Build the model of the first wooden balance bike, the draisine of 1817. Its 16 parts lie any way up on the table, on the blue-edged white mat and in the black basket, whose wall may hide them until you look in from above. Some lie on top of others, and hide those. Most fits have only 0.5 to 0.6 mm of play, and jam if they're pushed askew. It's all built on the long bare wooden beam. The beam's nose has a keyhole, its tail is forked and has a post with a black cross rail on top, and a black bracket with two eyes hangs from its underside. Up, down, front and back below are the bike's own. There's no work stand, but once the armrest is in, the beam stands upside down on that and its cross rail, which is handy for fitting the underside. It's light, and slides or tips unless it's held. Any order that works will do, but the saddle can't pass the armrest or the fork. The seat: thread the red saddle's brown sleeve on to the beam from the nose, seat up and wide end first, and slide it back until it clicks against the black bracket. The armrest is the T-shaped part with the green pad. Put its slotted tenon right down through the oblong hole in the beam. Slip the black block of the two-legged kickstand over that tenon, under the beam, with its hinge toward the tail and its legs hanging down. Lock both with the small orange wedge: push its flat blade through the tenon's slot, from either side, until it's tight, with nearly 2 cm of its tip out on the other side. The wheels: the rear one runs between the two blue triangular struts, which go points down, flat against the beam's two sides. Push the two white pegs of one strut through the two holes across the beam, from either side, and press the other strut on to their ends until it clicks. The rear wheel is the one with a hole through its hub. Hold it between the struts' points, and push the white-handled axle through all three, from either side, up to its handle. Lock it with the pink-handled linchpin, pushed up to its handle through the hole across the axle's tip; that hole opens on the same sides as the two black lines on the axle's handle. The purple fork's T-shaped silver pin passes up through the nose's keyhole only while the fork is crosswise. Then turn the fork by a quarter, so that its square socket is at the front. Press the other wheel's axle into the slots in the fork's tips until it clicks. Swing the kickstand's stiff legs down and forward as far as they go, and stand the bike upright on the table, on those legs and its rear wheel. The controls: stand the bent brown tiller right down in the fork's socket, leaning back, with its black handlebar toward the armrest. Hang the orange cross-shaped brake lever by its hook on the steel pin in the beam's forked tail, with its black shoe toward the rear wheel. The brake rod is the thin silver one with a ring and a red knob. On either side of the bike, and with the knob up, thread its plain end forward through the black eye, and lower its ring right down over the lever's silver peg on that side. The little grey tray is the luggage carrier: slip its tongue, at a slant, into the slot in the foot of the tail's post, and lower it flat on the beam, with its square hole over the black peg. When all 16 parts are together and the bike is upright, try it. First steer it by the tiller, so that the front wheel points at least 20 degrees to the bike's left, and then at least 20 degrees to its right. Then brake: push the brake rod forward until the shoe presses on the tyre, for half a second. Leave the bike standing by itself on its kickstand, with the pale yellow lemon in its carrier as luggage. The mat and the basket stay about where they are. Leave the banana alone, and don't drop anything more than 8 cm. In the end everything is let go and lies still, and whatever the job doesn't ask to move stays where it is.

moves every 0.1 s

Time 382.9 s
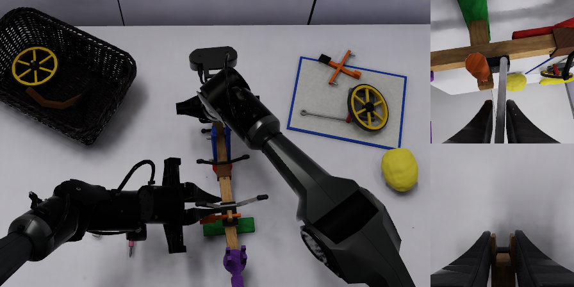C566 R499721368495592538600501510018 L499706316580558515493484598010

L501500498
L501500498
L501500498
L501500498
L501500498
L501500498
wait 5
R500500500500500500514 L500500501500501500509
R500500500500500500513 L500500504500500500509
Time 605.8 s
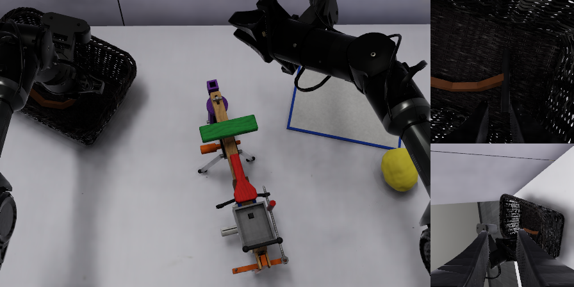C566 R506665375426537556534593484022 L433711372493596526597513480017

L502508490493502498500
L501507492494501498500
L500505494496501499500
L499504495497501500500
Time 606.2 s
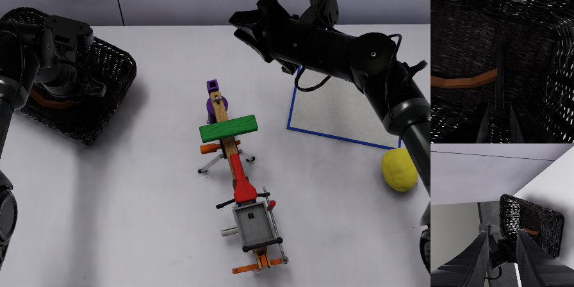C566 R506665375426537556534593484022 L433712371494597523597511478017

L499504495497500500500
L498504495497500500500
L498504496
L499503497
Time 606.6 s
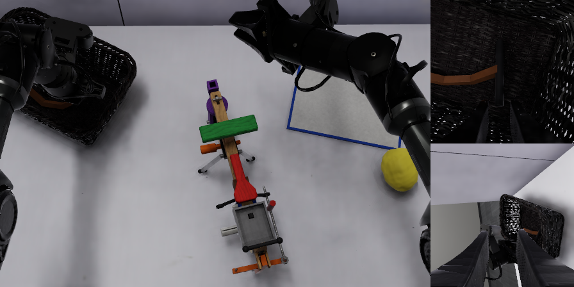C566 R506665375426537556534593484022 L433712370494598521597510478017

hold
hold
hold
hold
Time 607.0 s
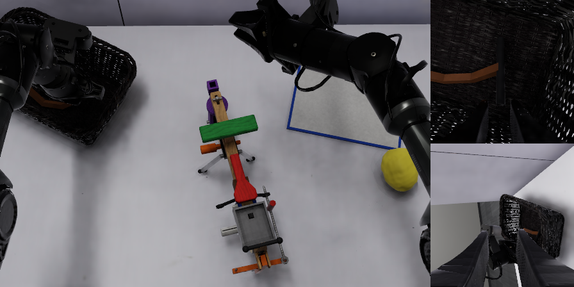C566 R506665375426537556534593484022 L433713369494598520597510479017

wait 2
L501505504
L502510506499500501500
L502511506
L501510504
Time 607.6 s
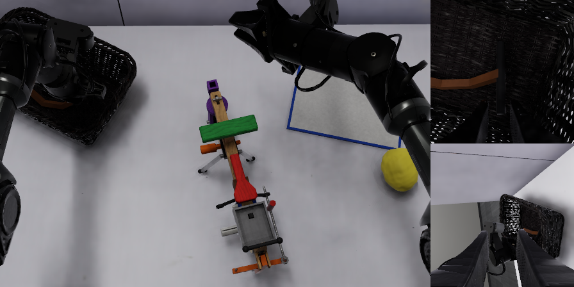C566 R506665375426537556534593484022 L433715371494598519597510478017

L500509503
L500508504
L500507504
L499507505
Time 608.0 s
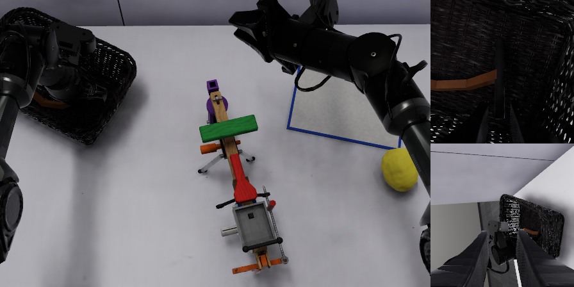C566 R506665375426537556534593484022 L433718371494598518597510478017

L499507505
L499507505
L499506503
L499504502
